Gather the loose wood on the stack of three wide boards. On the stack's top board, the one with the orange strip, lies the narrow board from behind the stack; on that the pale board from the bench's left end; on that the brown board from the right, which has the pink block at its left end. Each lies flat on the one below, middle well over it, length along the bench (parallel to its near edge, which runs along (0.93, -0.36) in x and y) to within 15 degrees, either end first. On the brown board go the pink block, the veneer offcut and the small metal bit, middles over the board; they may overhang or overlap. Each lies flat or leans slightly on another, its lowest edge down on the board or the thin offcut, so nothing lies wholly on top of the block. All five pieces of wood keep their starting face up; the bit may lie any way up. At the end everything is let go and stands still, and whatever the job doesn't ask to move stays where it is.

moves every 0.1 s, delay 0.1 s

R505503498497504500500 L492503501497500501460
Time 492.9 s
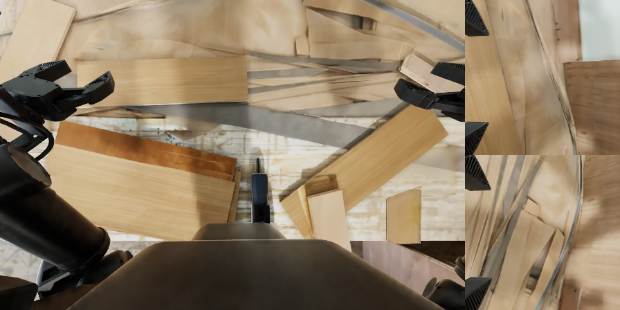C587 R612601308465560572591504541103e608571183 L421599304520558579597498477103e437589186

R510506496495508499500 L484506503494500503460
R520509494490515497500 L466509508489501507460
R528514490485521497500 L453513511485501509460
R527511492486521497500 L442512514483501511473
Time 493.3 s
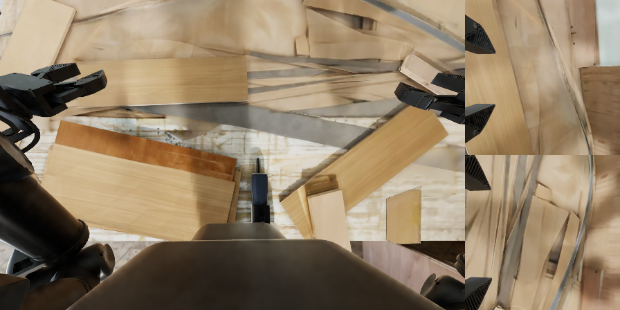C587 R620607304479570568597506523103e608572185 L412604304517570570597499477062e424586192

R525510494487520497500 L441513515482502511483
R520507496490516498500 L439513515481501511493
R515504499493512498500 L439514514481501511500
R522506495491513497500 L438513514481501511500
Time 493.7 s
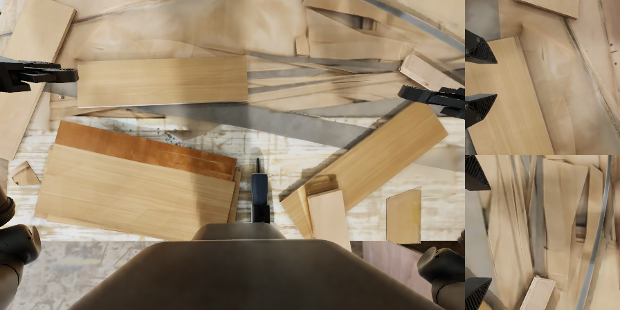C587 R629612302499582557600504496103e612573196 L386614308507590544596505474041e397570209

R524508491490514498500e529473508 L438513513481501511500
R527510489488517498500e525478513 L440510513482500511500
R529511488487518497500e517486519 L443508513483500511500
R531514487485521497500e516487523 L458502513489500508500
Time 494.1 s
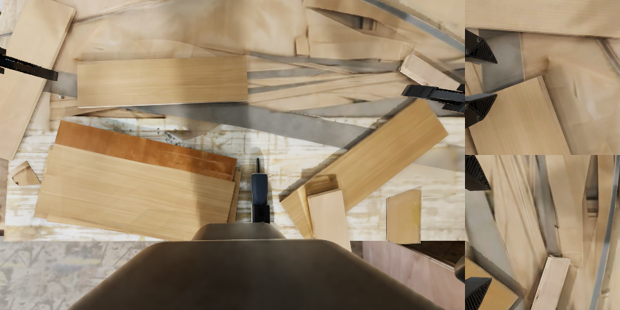C587 R635615299510588547598500480103e620566199 L366622309496598519595509471041e387556223

R532516488484523497500 L471496512494500505500
R536520485481526497500 L487495508
R536522483480526497500e527461523 L495496505
R534521484481524497500e526459526 L499497503
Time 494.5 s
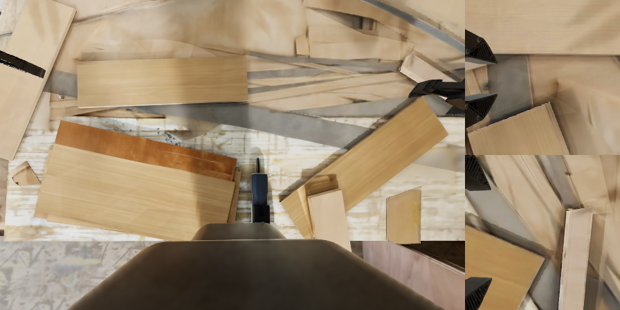C587 R648621295525595520585489449103e626559208 L356622312491599510594512469041e386551233

R535520481480523496500 L499498501
R526515487486517497500 L500498502
R517507495492511497500 L500498502e503505501
R507502499496505499500e505486511 L500498501e503505500
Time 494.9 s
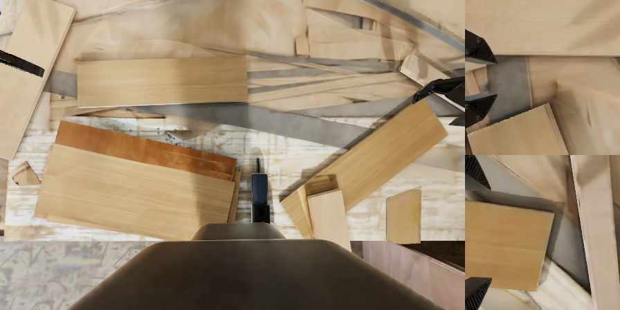C587 R660629289531595490567471432103e632549218 L356621312490599510594512469041e386551233

R502500502e506486505 L502503499
R505498499 L500503497
L499501498
hold
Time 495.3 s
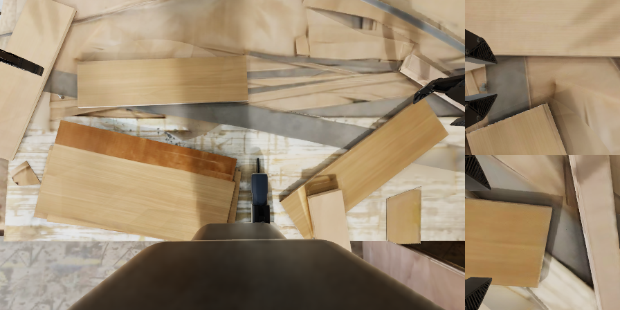C587 R661629289531594487565470430103e633546221 L356621313491599511594512469041e387551233

hold
hold
hold
hold
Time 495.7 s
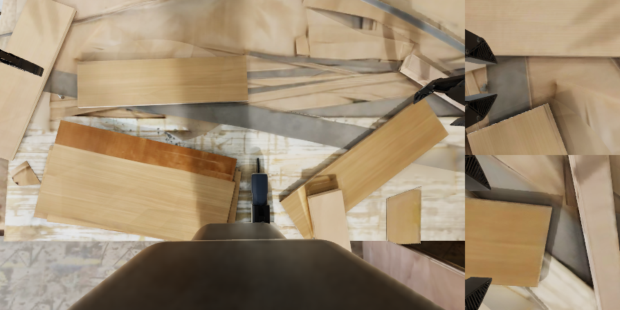C587 R661629289531594487565469430103e633546221 L356621312491599510594512469041e387552233

R500505500
R499510500
R497522500
R496531501e497504506
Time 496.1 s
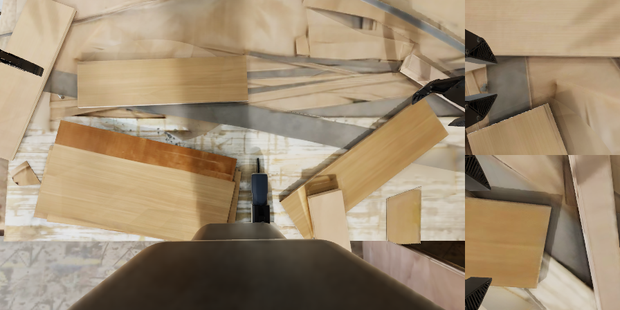C587 R662632289532594488565469430103e632547222 L356621312491599510594512469041e387552233

R497532497e498503505
R503527493
R507519485500502500500
R509512478500504501500
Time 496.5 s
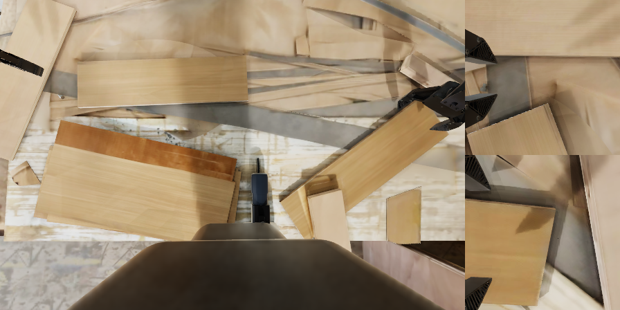C587 R662643288531594488565470430103e631548223 L356621312491599510594512469041e387552233

R517504467499505500500
R518502462499506499500
R515500466498505499500
R510499474498504500500
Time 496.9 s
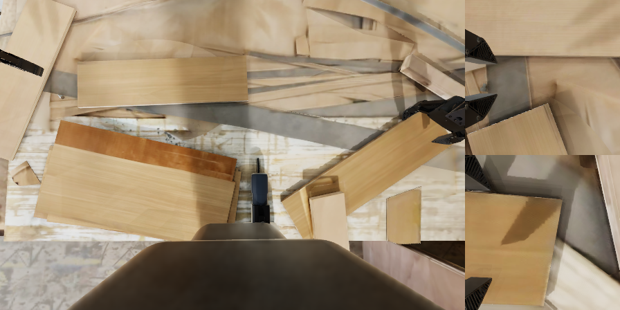C587 R668645277530595487559471425103e634544216 L356621312491599510594512469040e387552233

R503483489
R497470499
R490465492502501500500
R483467479504503502500
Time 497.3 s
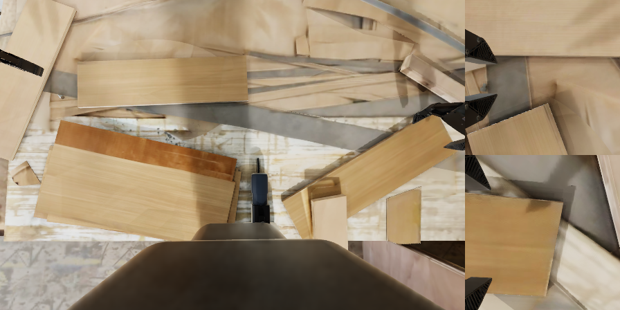C587 R668636274529595485557471423103e635540210 L356621312491599510594512469040e387552233

R472483457506505505500
R464495448509506506500e473515424
R459502441510506507500e466505421
R461501439509506506500
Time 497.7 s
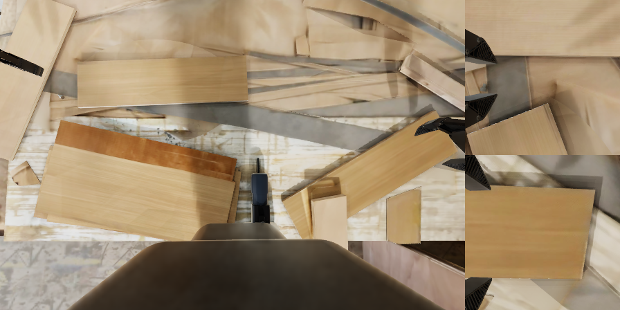C587 R654630256520598496553486417103e625546182 L356621312491599510594512469040e387552233

R460502438508507506500
R459501441509507506500
R459500441509506506500e438486442
R460500440509507506500e434477449
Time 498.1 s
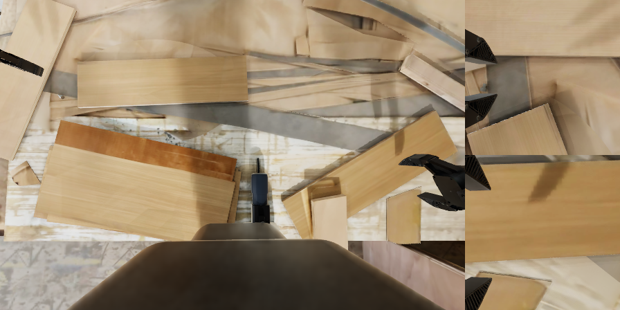C587 R640631236512599507547501412103e606546158 L356621312491599510594512469040e387552233

R462500439507507506500
R462500441507507506500
R464500445508507505500
R465500446507507505500e473409481
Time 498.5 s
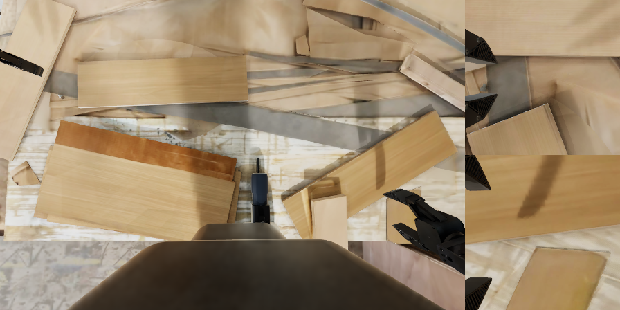C587 R625631214504598521539518410103e582535142 L356621312491599510594512469040e387552233

R461500438505505506500
R454501430504505508500
R454501432505507508500e494431511
R455502431505507508500e496452511
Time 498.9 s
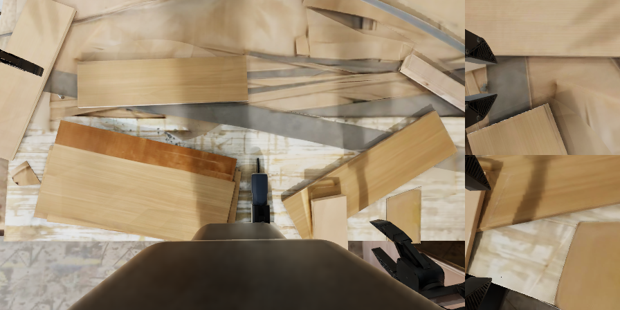C587 R611631194498593535530534411103e574504139 L356621312491599510594512469040e387552233

R455502434505506508500
R459502440506506507500
R472501457504506504500e501493503
R481501469502504503500e508494503
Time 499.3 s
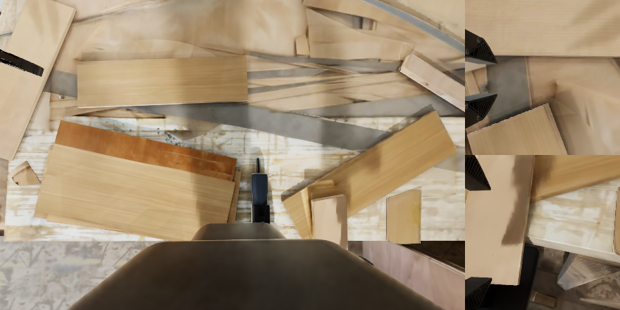C587 R594632169493589546518546413103e572493141 L356621312491599510594512469040e387552233

R489500485
R496501492
hold
hold
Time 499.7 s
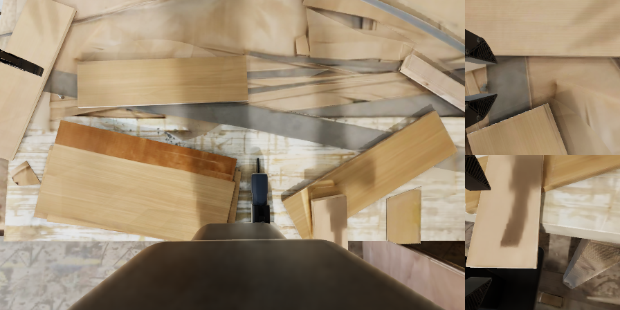C587 R591632166491588547516548414103e573493141 L356621312491599510594512469040e387552233

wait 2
R501505500 L499506497499499499500
R501511500499501500500 L499511493498498498500
R500524503500502500500 L498524484496497497500
R499533505501503500500e520526496 L497533478495497495500
R498531511501503500500e525523498 L498538475494496495500
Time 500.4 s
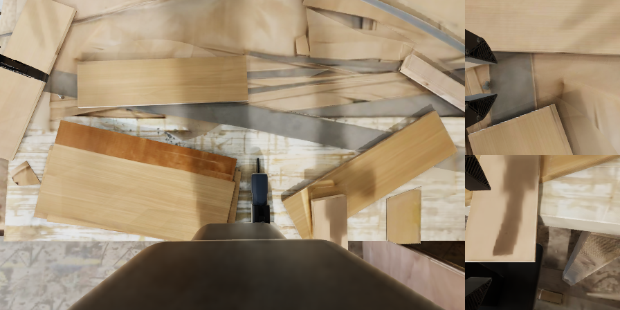C587 R593640166494588547514547413103e575498140 L355630307495600506596506472040e388554233

R494525514 L497536477495496495500
R495512521 L500530485496498496500
R497502528 L499523491498498499500
R497496532e520495506 L500514498
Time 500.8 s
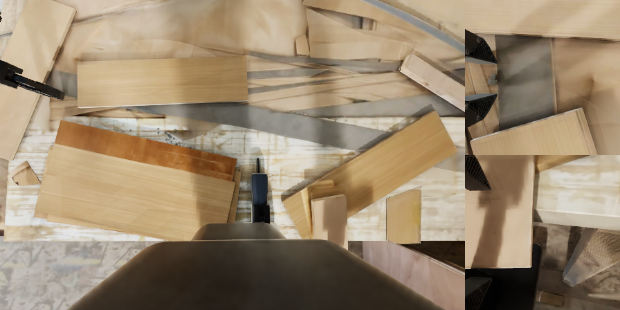C587 R591646171493589546513546412103e581504140 L354641301499600501597501475040e390557232

R497494532e525493508 L501508499
R492494529 L501503500500500499460
R493494529 L501501500500500499460
R496495533 L500500500500500500471
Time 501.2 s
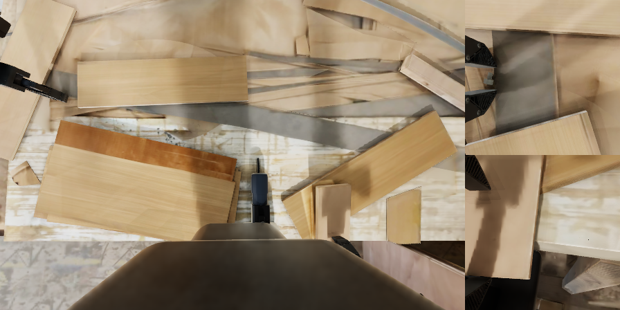C587 R589645182493589546513546412103e587502142 L354644300499600500597501476023e391559233

R496495535e518500506 L502501500500500499484
R496496539e520503506 L502501500500500499484
R492497538 L502501500500500500484
R491498541501501501500 L503496500
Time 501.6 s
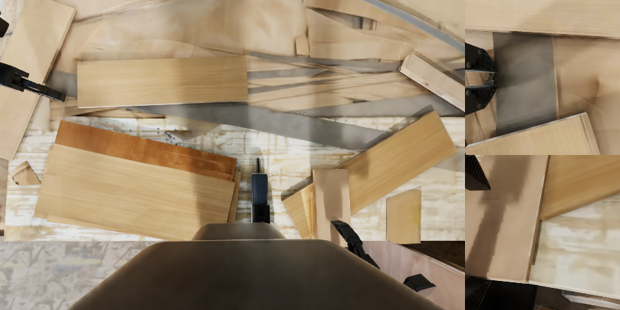C587 R587643195494589546513546412103e591503144 L354644300499600501597501476017e391558232

R491498543 L504492500
R487498543 L503476498500501499490
R484498542502501500500e504521499 L505463496
R482498543503502500500e504524499 L508463492500505495490
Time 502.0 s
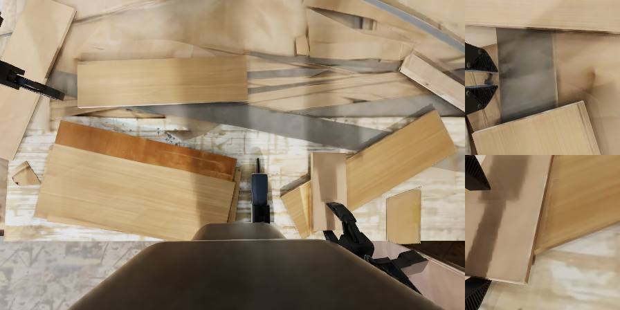C587 R583643209494589545512545412103e592508143 L357638300502600500597499476017e389556230

R480498542502502501500 L515469488500510489490e485483481
R480498542 L518479480499515482490e486484478
R481496544503501501500 L523488475498518477490
R482496543503502501500 L522493470498518476490
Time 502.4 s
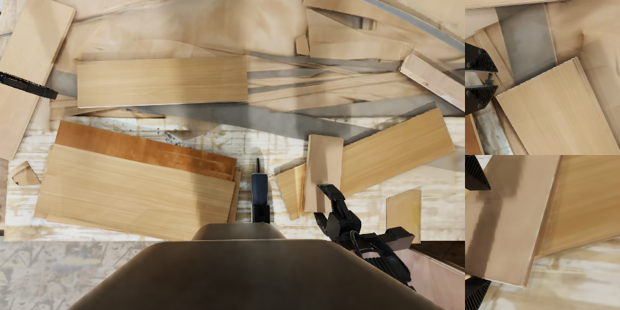C587 R576644224495589545511545411104e592519142 L367627295524597498588477458017e383550224

R482497542502502500500 L523494471498519475490
R482497543503502500500 L527495474499517479490
R482496544503503501500e498543509 L533495480500514483490e495491494
R484497544502505501500e498545512 L546496485502511492490e490480483
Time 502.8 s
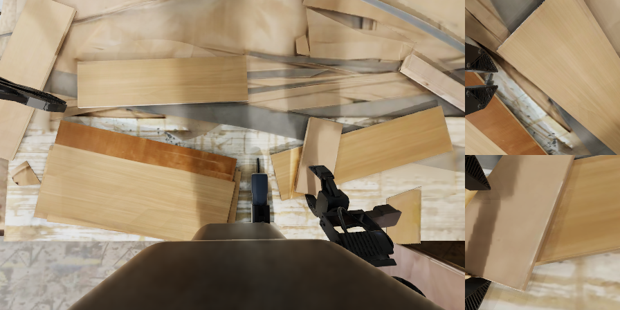C587 R569644239498589545508545411104e588536143 L383623285557581487557449436017e381546218

R484496545503505501500 L551497488504507502490
R489493534503506501500 L560497487504506506490
R494490521502507501500 L563499485504505508490
R498478500501505501500e507492499 L566498487505505508490
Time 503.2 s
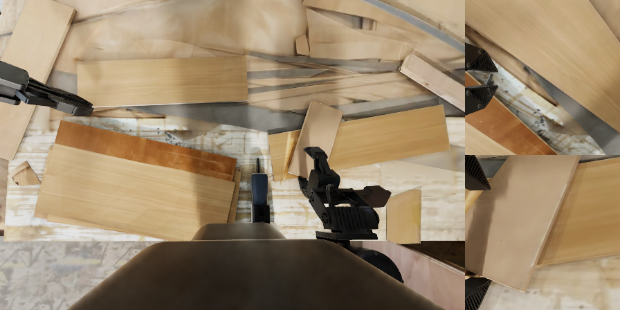C587 R565643250500589546502546411104e586547146 L402622284552585490556457430017e378541212

R500466487e520468493 L567497489505505507490
R510464477498498500500 L568496493506505506490
R521466475494497500500 L568492499508505506490
R542480478491495498460 L562490503508504505490
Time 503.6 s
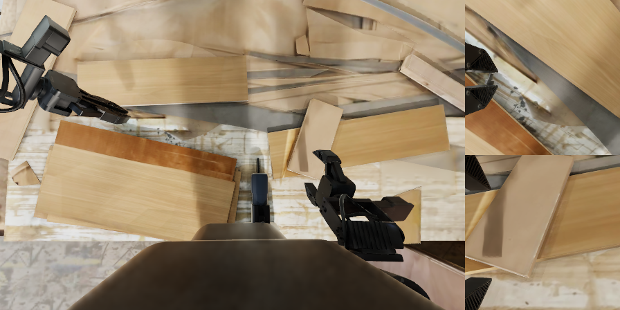C587 R567630246500589546499546411104e593536146 L428623279541591492558468425017e380546212

R557493480488493497460 L555489505508504504490
R568499483488492496460 L546490506507504503490
R570500485488491495474e528454521 L540491506506504502490
R574502483486491494489e515467515 L531491509506502504490
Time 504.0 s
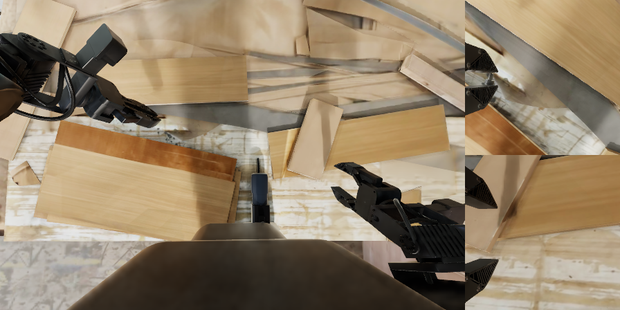C587 R591628236497596527509527404060e612514155 L451622277535593496555476420017e385554223

R575502484487492494500 L531490509506501505490e505482543
R574502485488492495500 L535490508507501506490e512490545
R573503484487492496500 L539490508507502506490e520500545
R573503484486492496500 L548490506507503506490e527502549
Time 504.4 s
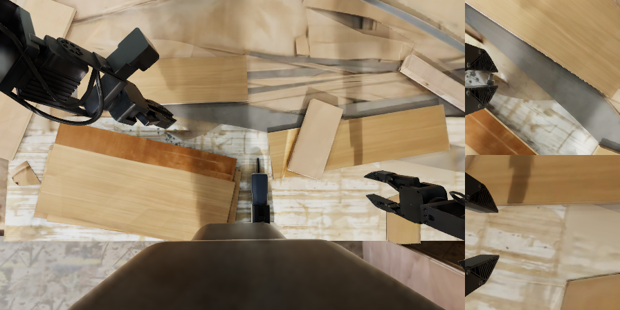C587 R615630230499599510520510403056e618506161 L461621277530595500556483419017e387550235

R571503484486493496500 L554491505507503506490e531497553
R567505484487493496500e521503527 L559491504508504507490e537493557
R565507483488493497500e520506528 L559492503508504508490e545492557
R553514486492496498500 L543494503506504506490
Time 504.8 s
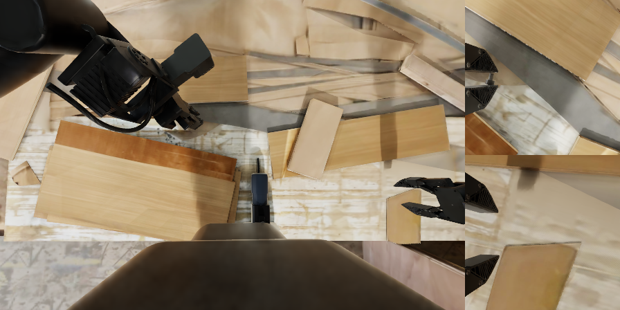C587 R646633223504599489532488406056e627506174 L485619278521597508555496416017e399551254

R543520488494498498500 L529495503504504504490
R524520489496499499500 L514496503503502502490
R513516493 L505497503
R504509496 L500498503e498491503
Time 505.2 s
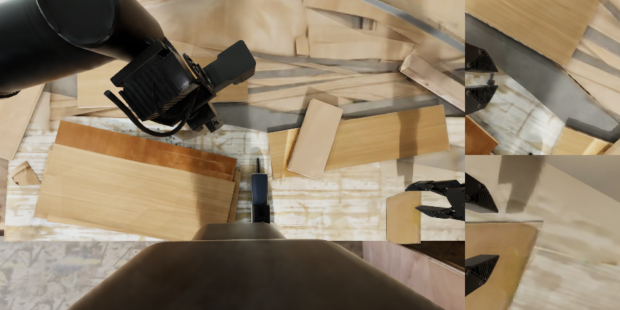C587 R658639220506599484533483407056e632509182 L492618278518598510552500415017e408550263

R501502500 L500498503e498491503
L498497505
L498497504
L499498502
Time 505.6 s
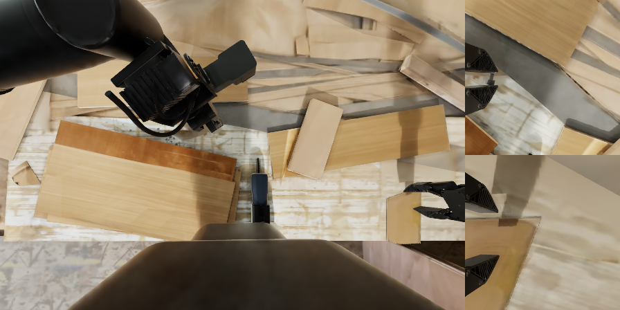C587 R658641219506598484533482407056e632510183 L492618278517598511552500414017e408548263

hold
hold
hold
hold
